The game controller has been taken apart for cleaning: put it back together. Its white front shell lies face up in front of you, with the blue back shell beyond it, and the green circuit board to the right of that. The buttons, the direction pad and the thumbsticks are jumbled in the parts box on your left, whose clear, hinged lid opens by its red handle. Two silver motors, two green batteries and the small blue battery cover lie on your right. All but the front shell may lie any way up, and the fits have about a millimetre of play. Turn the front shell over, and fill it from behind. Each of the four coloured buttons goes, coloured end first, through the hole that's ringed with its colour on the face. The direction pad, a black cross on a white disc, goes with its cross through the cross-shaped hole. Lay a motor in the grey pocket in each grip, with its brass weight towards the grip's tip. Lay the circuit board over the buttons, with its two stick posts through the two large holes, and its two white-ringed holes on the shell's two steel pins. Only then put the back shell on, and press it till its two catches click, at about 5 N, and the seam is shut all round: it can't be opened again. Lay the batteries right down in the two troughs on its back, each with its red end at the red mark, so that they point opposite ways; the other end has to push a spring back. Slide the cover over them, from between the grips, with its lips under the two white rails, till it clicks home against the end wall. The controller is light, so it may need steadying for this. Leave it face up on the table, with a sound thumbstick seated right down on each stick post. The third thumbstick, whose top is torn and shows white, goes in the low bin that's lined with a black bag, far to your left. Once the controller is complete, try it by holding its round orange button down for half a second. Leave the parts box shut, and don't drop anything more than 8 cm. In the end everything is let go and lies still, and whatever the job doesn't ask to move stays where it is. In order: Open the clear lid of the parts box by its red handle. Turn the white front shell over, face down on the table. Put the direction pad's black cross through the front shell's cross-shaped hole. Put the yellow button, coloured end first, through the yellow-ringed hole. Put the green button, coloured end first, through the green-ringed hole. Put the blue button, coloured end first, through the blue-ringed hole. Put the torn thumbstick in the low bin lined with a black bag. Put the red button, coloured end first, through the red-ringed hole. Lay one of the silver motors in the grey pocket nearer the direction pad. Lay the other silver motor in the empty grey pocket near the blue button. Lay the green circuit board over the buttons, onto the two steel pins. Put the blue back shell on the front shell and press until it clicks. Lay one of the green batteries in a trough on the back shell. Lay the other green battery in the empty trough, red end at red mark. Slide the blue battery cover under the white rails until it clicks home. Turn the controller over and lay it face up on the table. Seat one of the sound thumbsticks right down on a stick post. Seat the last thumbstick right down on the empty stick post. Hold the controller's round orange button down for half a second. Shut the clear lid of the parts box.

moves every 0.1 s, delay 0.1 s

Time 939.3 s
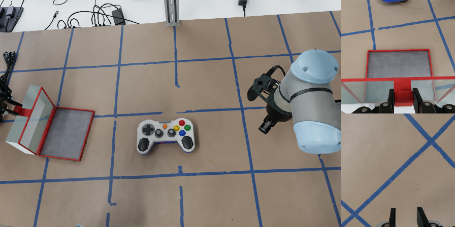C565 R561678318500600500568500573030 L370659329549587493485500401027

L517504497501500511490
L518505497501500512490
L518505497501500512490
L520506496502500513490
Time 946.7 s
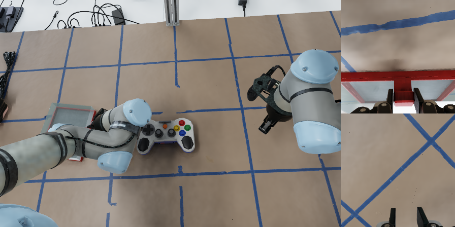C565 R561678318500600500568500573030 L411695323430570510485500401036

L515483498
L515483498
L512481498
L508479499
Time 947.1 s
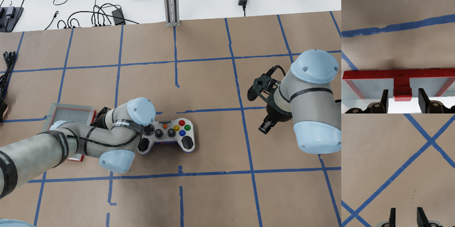C565 R561678318500600500568500573030 L414692322430570510485499401042

L505477499
L502479500
L501484500
L501489500
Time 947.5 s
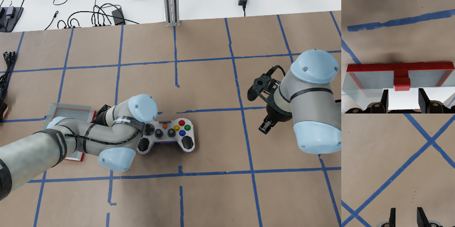C565 R561678318500600500568500573030 L416688322430570510485499401042

L501493500
L501496499
L500497499
L500498500
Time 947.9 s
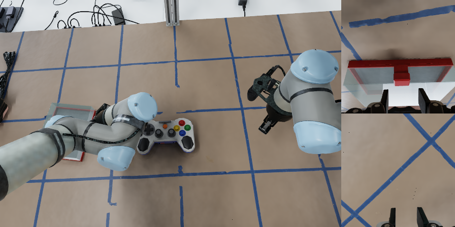C565 R561678318500600500568500573030 L416686322430570510485499401042

hold
hold
hold
hold
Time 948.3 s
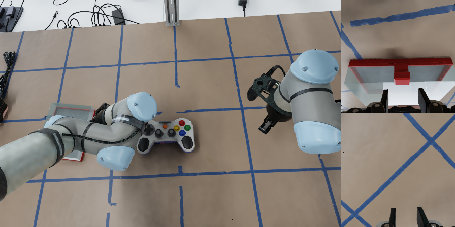C565 R561678318500600500568500573030 L416686322430570510485500401042

hold
hold
hold
hold
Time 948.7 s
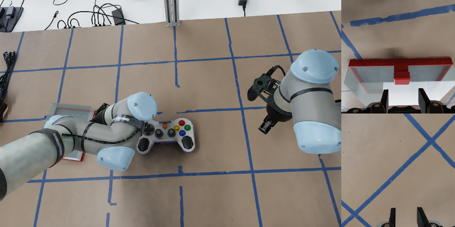C565 R561678318500600500568500573030 L416686322430570510485500401042

hold
hold
hold
hold
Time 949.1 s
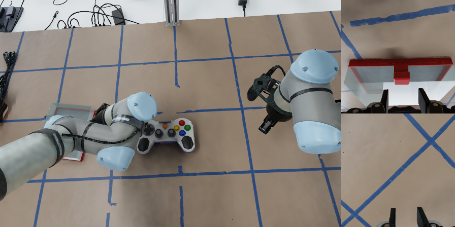C565 R561678318500600500568500573030 L416686322430570510485500401042

hold
hold
hold
hold
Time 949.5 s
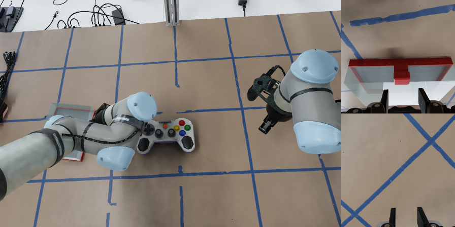C565 R561678318500600500568500573030 L416686322430570510485500401042

done
